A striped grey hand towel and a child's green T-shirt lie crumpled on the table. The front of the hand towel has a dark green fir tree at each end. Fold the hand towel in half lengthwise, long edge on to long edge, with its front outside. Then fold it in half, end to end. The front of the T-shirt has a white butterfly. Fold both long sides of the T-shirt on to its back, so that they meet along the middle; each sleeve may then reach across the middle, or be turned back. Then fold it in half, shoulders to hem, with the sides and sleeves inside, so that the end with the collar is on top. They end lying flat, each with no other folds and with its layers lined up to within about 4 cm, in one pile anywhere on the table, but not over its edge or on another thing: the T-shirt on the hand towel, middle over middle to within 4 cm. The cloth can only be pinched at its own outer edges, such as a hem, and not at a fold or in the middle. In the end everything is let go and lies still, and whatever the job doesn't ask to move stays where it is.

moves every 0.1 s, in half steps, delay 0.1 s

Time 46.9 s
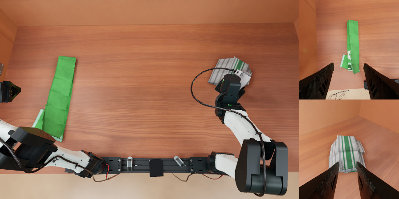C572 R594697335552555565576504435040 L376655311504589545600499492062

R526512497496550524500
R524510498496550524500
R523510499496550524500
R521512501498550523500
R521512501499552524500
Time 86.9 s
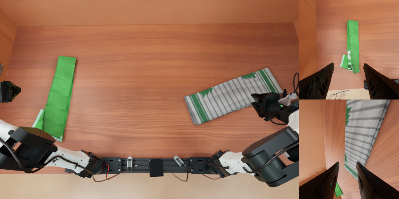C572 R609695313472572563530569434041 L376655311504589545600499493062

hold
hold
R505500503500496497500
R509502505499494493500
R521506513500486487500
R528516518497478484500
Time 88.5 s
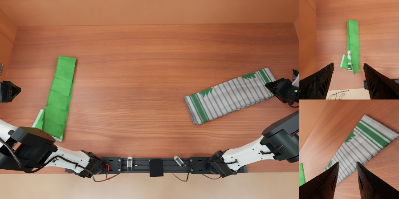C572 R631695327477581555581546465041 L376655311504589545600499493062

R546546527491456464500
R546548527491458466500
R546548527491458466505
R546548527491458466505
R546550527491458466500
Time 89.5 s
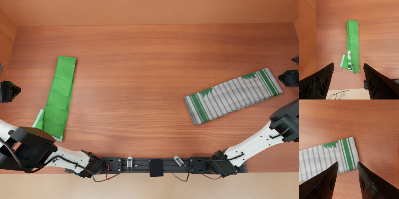C572 R652699341492588547599502513045 L376655311504589545600499493062

R530552517489470478500
R518548509489480486500
R512548508488484489500
R511548507490486490500
R510550510488486492500
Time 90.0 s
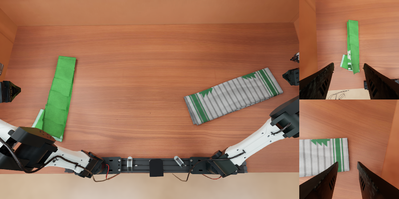C572 R658700344497588547596490527045 L376655311504589545600499493062

R510550510489486493500
R506550508489488493500
R505550506489490496500
R508548506489490493500
R505548506489492496500
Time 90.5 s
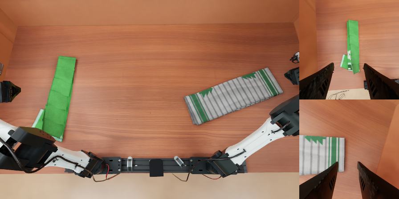C572 R661701346499589546593484534045 L376655311504589545600499493062

R500550503489496499500
R496548501488498502500
R494548499490500503500
R494548499490500503500
R494548499490500503500
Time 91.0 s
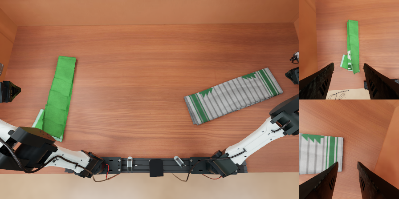C572 R661701346499589546592482535045 L376655311504589545600499493062

R494544499490500503500
R497530500494500502500
R500514497
hold
hold
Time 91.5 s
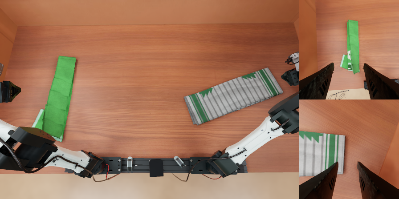C572 R660707346498591542592485537045 L376655311504589545600499493062

hold
hold
hold
R500496500
R500494500
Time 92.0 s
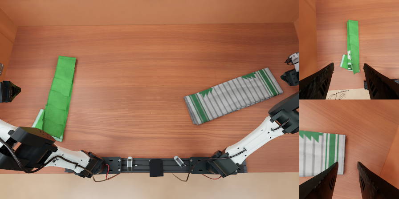C572 R660708346498591542592485537045 L376655311504589545600499493062

R502494499
R502492499
R501492502
R500492503
R496500498500502503500
R492510494499504506500
R487530487498506510500
R484538487496506511500
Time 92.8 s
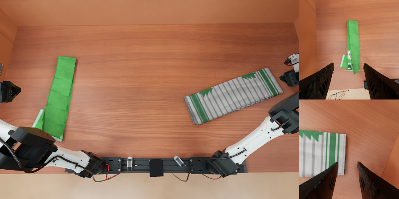C572 R659712345496592540592488537045 L376655311504589545600499493062

R485526491499506508500
R492518496502506506500
R492514496502506506500
R494506499504506505500
R496502501504506505500
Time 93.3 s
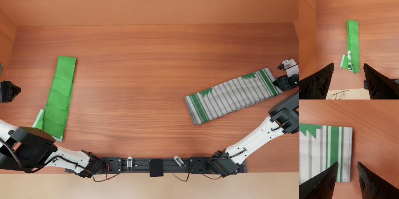C572 R657720343493592538593492535045 L376655311504589545600499493062

R496500501504504505500
R498496501504504505500
R498500501503504503500
R498506501
R497508500
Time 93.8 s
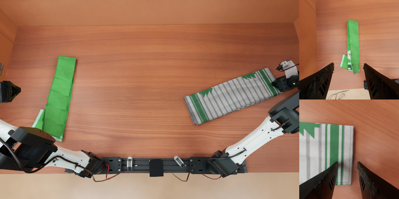C572 R657722343493592538593493535045 L376655311504589545600499493062

R497504500
hold
hold
hold
hold
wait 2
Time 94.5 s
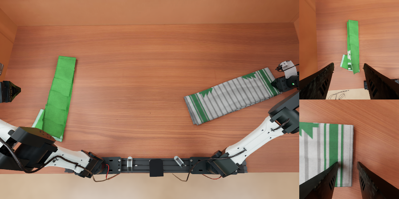C572 R656722343493592539594493534045 L376655311504589545600499493062

hold
R499502498501500502460
R499500498500500500460
R500502497499500498476
R503500497499500498489
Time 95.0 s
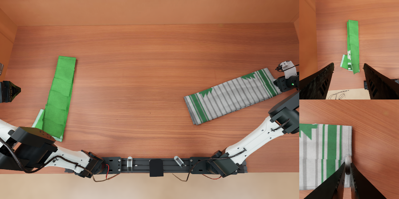C572 R656722343492591540594494533011 L376655311504589545600499493062

R502498499499500498489
R502498499499500498489
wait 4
R500486497
R497474497502500496490
R496440498504500489490
R493408498507500486490
R488370502510498481490
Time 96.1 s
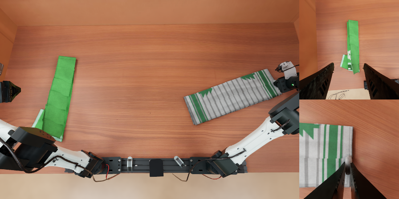C572 R655718341494592539594492533012 L376655311504589545600499493062

R483350501513498479490
R470348499513498479490
R459354497510498481490
R447366495509498485490
R441372491509498485490
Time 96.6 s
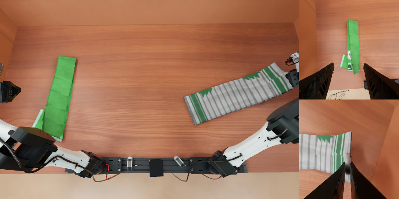C572 R650689339505589544592478532012 L376655311504589545600499493062

R432380486509500485490
R425380484510500484490
R414390480510500484490
R408398477509500485490
R413420476507500486490
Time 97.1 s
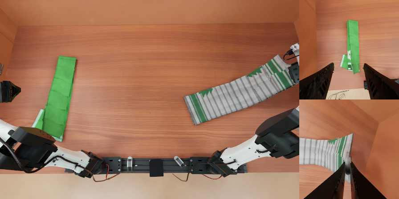C572 R634666334514586549589467532012 L376655311504589545600499493062

R423438478505500488490
R428452479505502491490
R453472487503502495490
R449476485505502493490
R439480483504502492490
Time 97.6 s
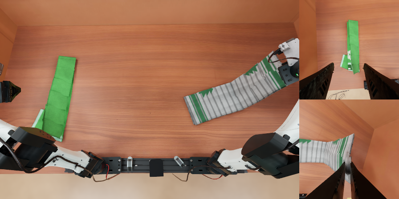C572 R620657329519584551586461532012 L376655311504589545600499493062

R425472481505502491490
R451470491508502491490
R451478488508504491490
R443494484505504491490
R425498481504502489490
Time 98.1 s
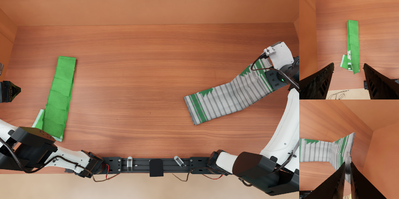C572 R606654324523582553583456533012 L376655311504589545600499493062

R451488488508504491490
R456494487508506491490
R450506487507506489490
R431514482505504491490
R457502489506508492490
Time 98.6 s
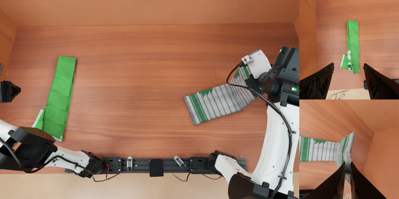C572 R591656319526579555579450535012 L376655311504589545600499493062

R463508489508510491490
R454520488508510488490
R439532483507506486490
R464514491508510491490
R471518490510512490490
